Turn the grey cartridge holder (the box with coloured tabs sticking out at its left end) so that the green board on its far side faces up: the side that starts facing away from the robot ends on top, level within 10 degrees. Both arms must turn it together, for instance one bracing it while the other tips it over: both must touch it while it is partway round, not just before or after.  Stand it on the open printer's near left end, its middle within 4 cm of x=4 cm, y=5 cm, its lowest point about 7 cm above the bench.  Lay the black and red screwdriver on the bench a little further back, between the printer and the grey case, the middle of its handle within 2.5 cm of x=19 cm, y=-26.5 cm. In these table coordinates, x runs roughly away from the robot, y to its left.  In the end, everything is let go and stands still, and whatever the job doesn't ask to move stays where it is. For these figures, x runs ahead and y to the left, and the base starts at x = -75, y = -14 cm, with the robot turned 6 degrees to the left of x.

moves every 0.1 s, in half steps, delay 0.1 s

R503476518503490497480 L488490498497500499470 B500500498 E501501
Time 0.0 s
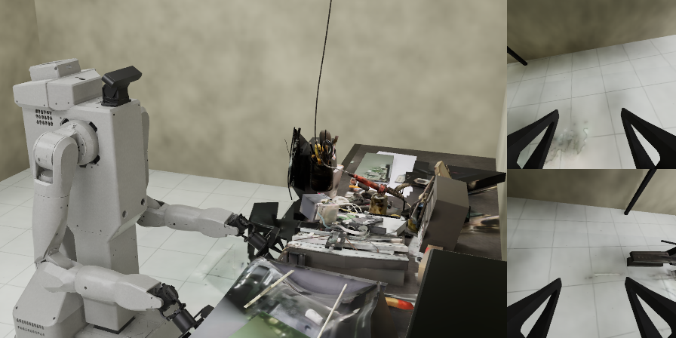C520 R469791632568563461462485409089e333759699 L529785766578558477462515409089e385759817 E500533

R509446537504480494480 L474480495497500497470
R510430541503476492490 L465474495495500498483
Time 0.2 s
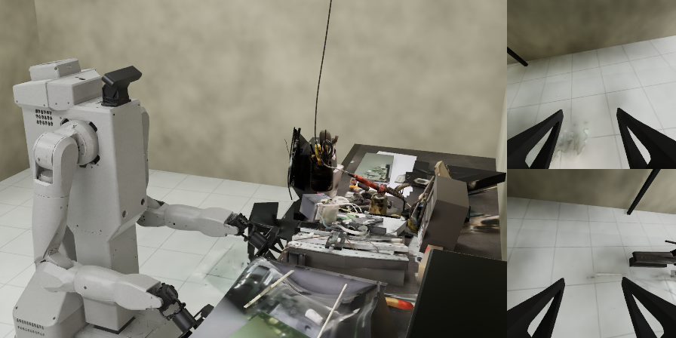C520 R469790634570563466466487407074e333759698 L529783766579557477462515409068e384759817 E500533

R511426539501476493500 L462482496
R510430541502476495500 L464482495496498500500
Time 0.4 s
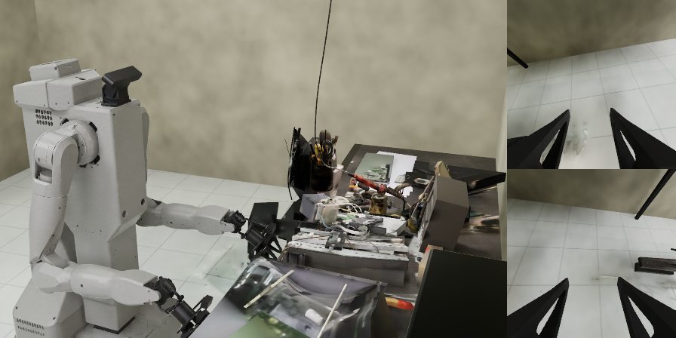C520 R470784638573562473473490404069e330758695 L526780765579556475461514409058e381759818 E500533

R511430543503476492500 L465478495
R511432543503474492500 L465480495495500498500
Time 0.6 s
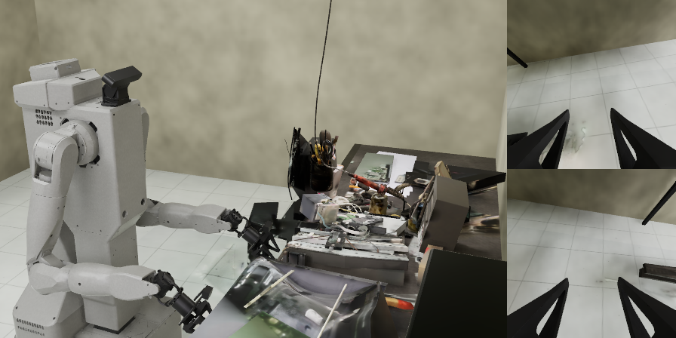C520 R471777643577561480481492402069e328758691 L523778765579556475462513409059e378759818 E500533

R510432541503474492500 L464480495
R508432542501476493500 L464480497495498498500
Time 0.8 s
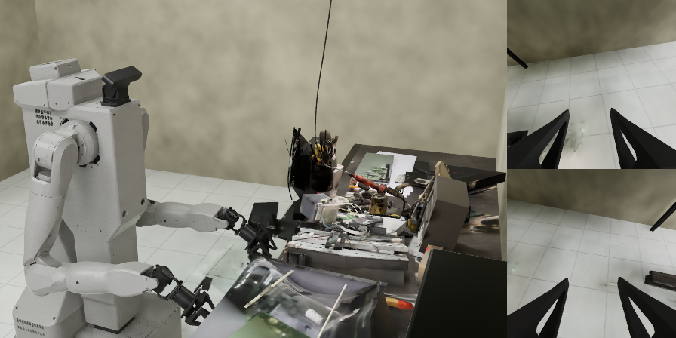C520 R472772647579560489489495401069e327757688 L520775764580555474462512408059e375759818 E500533

R512428540501476493500 L465478495495498498500
R514428546503474492500 L465478495495498498500
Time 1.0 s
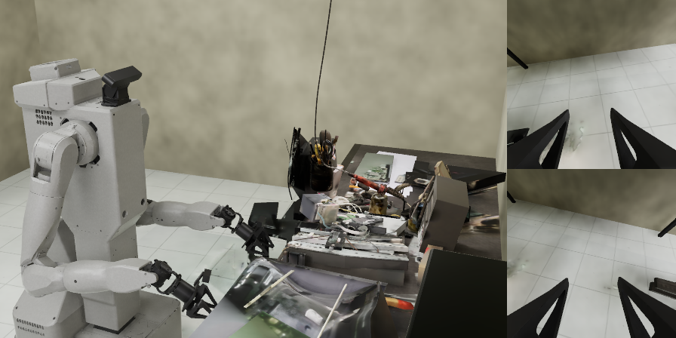C520 R473765653581558498500498400069e326756683 L516772764580553473462511408059e372759818 E500533

R515428541503476492500 L468476496495500498500
R516428539502476495463 L469472493
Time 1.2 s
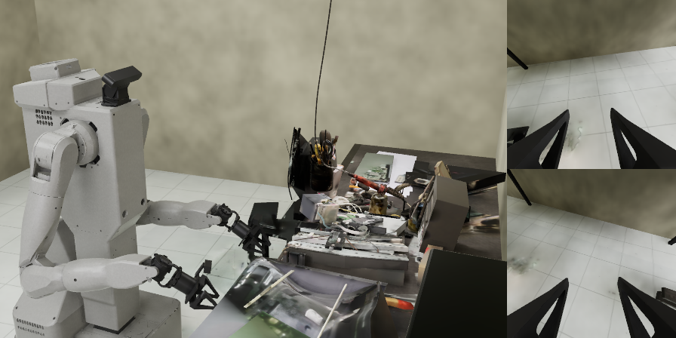C520 R474758657583556506508500400069e327755679 L513769763581552472462510408059e369758818 E500533

R517428543500472496463e518478428 L469472493496500500500
R517430536498474496476e520476427 L473472492495498498500
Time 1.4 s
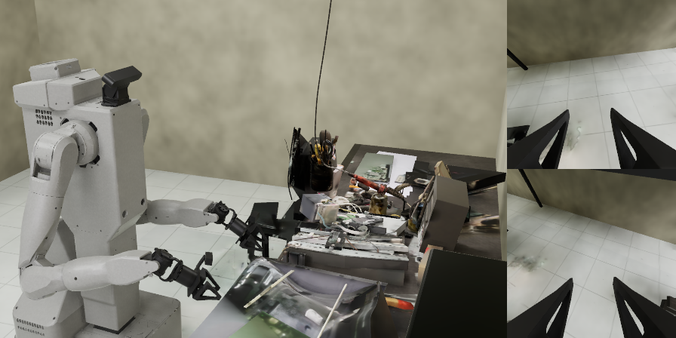C520 R476753662582555516517502402036e329753673 L510766763581551471462509408059e367758818 E500533

R517426532496472500500 L469466493492498497460
R522420538493466503500 L466460490492500497460
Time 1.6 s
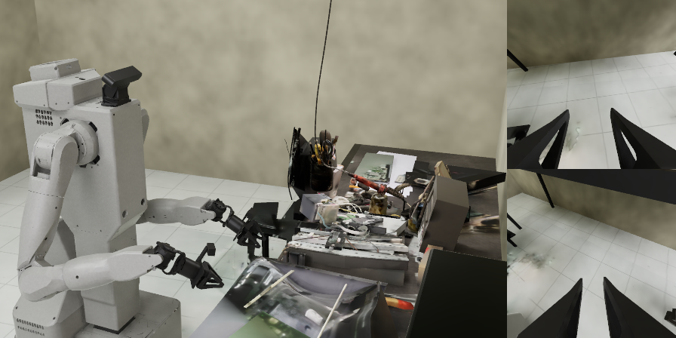C520 R477748664581555521524502403030e331751668 L509763762582549471462508408052e365758818 E500533

R527410545493462503500 L468450489492500497460
R530404537490464502500 L472450490492500497475
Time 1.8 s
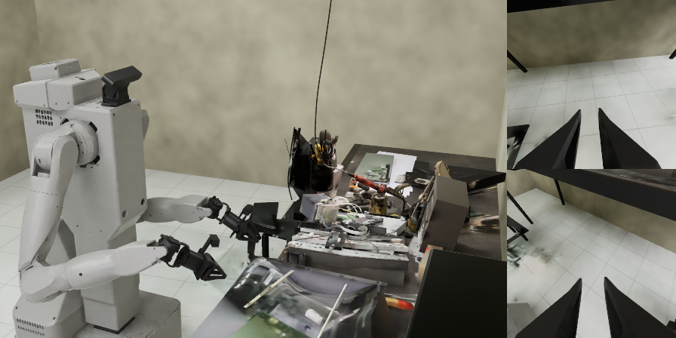C520 R479740671575557533539502408031e337747658 L505758761583547469462506408007e362757817 E500533

R531406535490464502500e574426390 L477446490492498497493
R530408537491462504500e580416389 L478446489492498497500
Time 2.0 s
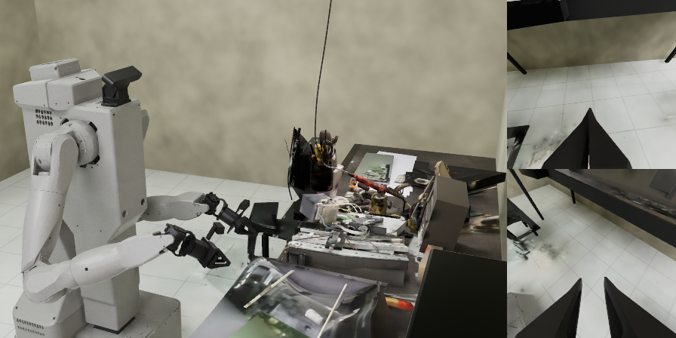C520 R481733674572558538547501412031e342743652 L503753760583546468462505408000e361757817 E500533

R529406540492458506500e589406395 L480444489490498496500e494498502
R535398538492456506500e602398402 L482444488490500496500e500500506
